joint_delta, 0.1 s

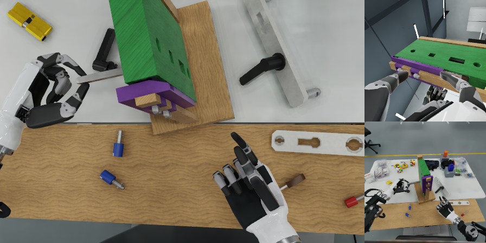R joints 1 -25 29 97 25 5 17, 335 -97 168, 74 47 48, 42 23 -88, 47, tips -3 102 205, -4 169 213, -13 120 143, -34 125 144, -52 130 146. L joints 3 16 -73 -100 78 -3 7, 403 132 225, 30 -95 -11, 95 30 1, 9, tips 11 120 203, 12 151 207, 20 119 144, 41 125 145, 59 131 146. Camera 317 -162 859, 6 22 -97, 12 -97 -21

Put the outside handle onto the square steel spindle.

R493515521528579438509508t500501500i500499500 L500500500500500500500491t500499500i500501500m500500500
